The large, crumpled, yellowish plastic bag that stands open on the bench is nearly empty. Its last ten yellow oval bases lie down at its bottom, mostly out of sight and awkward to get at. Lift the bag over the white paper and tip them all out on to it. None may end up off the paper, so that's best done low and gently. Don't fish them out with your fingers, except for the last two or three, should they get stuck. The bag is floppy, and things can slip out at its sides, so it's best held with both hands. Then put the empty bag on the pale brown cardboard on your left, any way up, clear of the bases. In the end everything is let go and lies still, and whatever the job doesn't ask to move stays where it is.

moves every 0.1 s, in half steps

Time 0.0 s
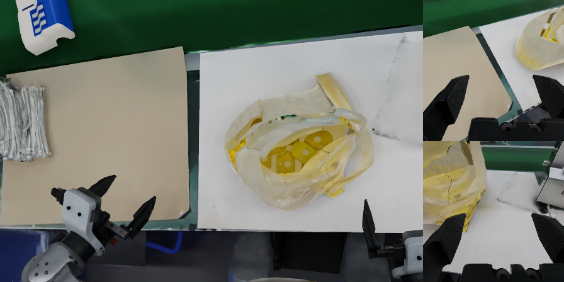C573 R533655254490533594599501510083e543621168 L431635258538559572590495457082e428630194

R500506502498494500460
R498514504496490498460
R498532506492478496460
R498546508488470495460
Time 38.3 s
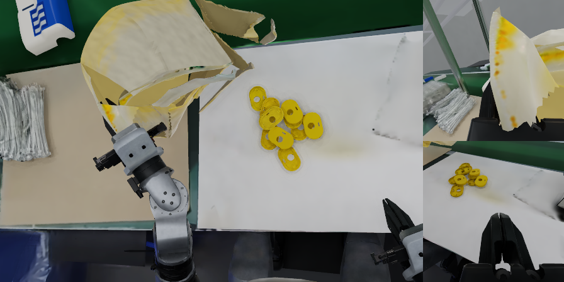C573 R529658252467539586593500536000e555618173 L425616291447481583577530556005e446647214

L484522499491506482496
L484522499491506482496
L488518501493506484496
L488518501493504484496
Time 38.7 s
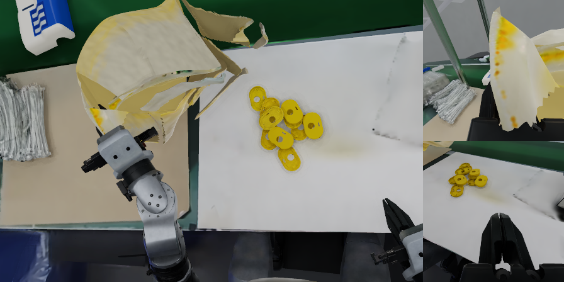C573 R529658252467539586593500536000e555618173 L420620290445490583579526556005e446647214

L488518501493506484496
L488518501493506484496
L486518501493506484496
L486518503493506484496
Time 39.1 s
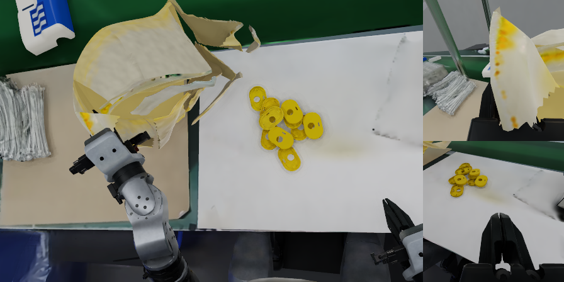C573 R529658252467539586593500536000e555618173 L416623289444498583580522555005e446647214

L490518503493506484496
L488520503493506484496
L488520503491506484496e482494501
L486520505491506484496e478492503
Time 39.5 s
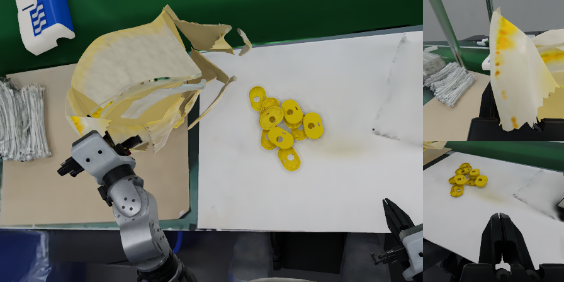C573 R529658252467539586593500536000e555618173 L411626288444506582582518555005e445646214

L488520505491506484496
L486524503491506482496
L488518505493506484496
L488516505493506486496
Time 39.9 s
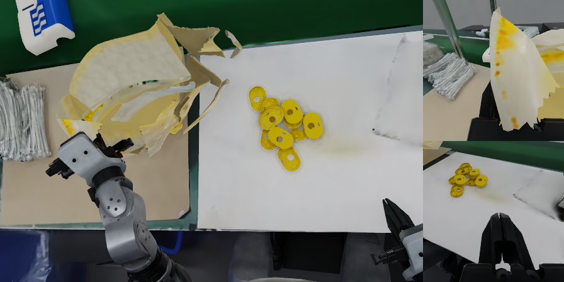C573 R529658252467539586593500536000e555618173 L406630287444515581583513555005e442645215

L486518505493506484496
L486520503491506484496
L486520503491506484496
L486520505491508484496
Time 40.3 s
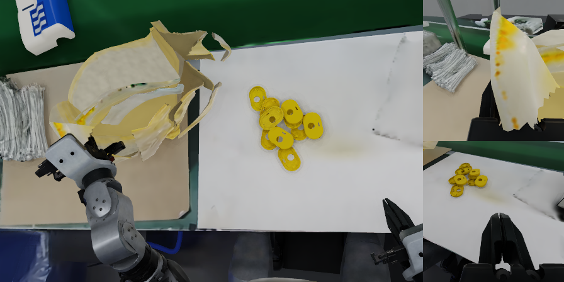C573 R529658252467539586593500536000e555618173 L401633286445524580583509555005e440644217

L488518505493508486496
L488516505493506486496
L488516505493506486496
L486516507491506484496
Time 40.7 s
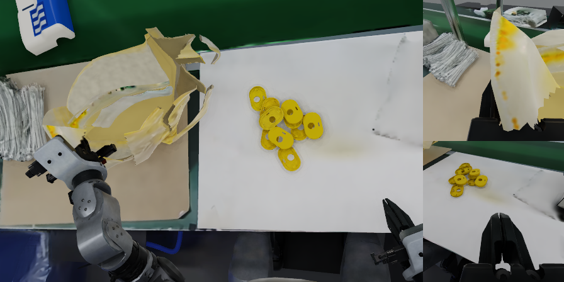C573 R529658252467539586593500536000e555618173 L397636285447532578584504555005e437643218

L486518505491506484496
L486520505491506484496e472482500
L488518505493506486496e474482495
L488516507493508486496
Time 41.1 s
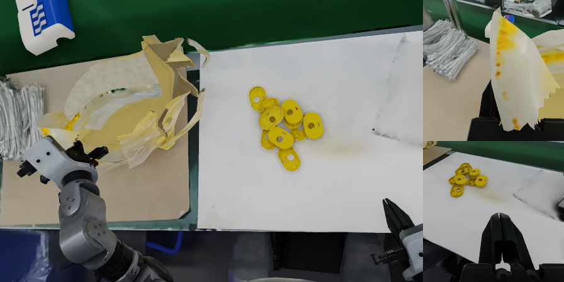C573 R529658252467539586593500536000e555618173 L393640284450541577584500554005e433640218

L484516505495506486496
L482514503493506486496
L486516503493506486496
L486514505493504488496
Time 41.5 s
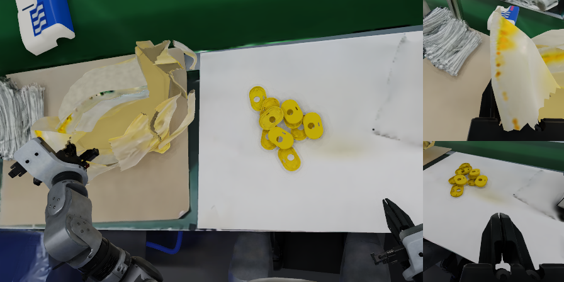C573 R529658252467539586593500536000e555618173 L388643283453548574583496555005e430637218

L490514505493504488496
L492508506495506490496
L494504506495506490496
L496504506498506492496
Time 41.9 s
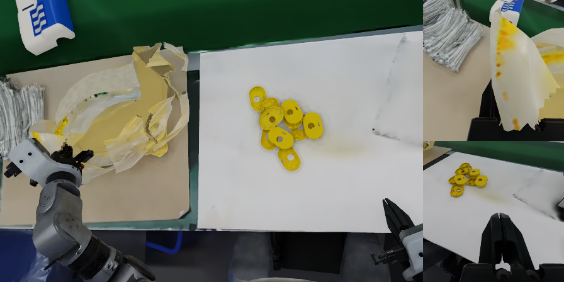C573 R529658252467539586593500536000e555618173 L385646283456553572583493555005e428635219

L496504506498506492496
L496502508498506494496
L494500508498504494496
L498500508498504496496
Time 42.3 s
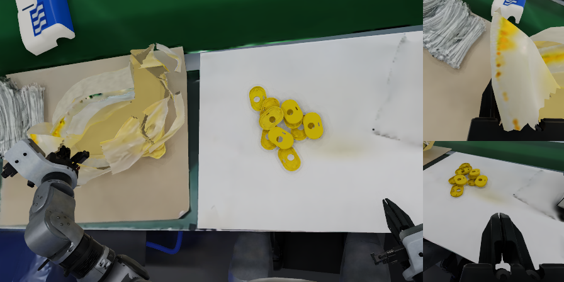C573 R529658252467539586593500536000e555618173 L383648282458557571582491556005e426633219

L500498508500506496496e486484493
L500498508500506498496e485484491
L501496510500506496496
L503498510500504496496
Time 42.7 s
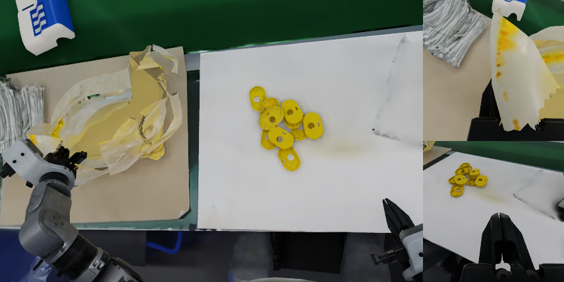C573 R529658252467539586593500536000e555618173 L382649282460559570582489556005e425632219

L500496508
L503496510
L501492510502506498496
L500492508500506498496
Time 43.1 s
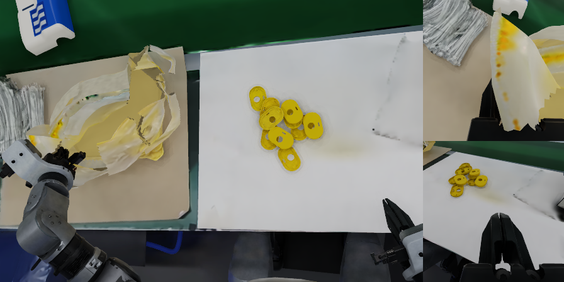C573 R529658252467539586593500536000e555618173 L381649282461560570582488556005e424631219

L498494508
L500496508500504498496
L498496508500504498496
L496494508500504498496
